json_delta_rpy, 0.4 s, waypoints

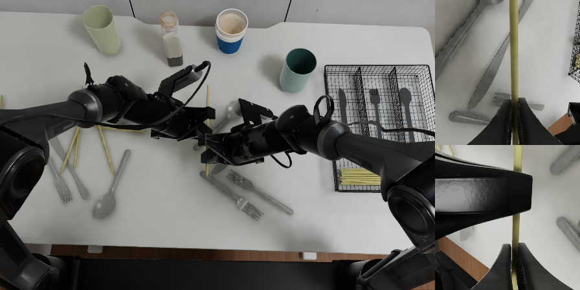R 233 5 109, 0 68 -73, 1 -73 -68, 3. L 285 13 109, 1 -68 -74, 1 -74 68, 4. Camera -1 -1 845, 33 -1 -94, 1 -100 2

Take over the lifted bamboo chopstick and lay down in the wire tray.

{"right": {"position": {"x": -1.0, "y": -25.1, "z": -3.3}, "rotation": {"roll": -0.4, "pitch": 0.3, "yaw": -1.0}, "grip": 0.00}, "left": {"position": {"x": -1.0, "y": 10.9, "z": 10.7}, "grip": 0.22}}
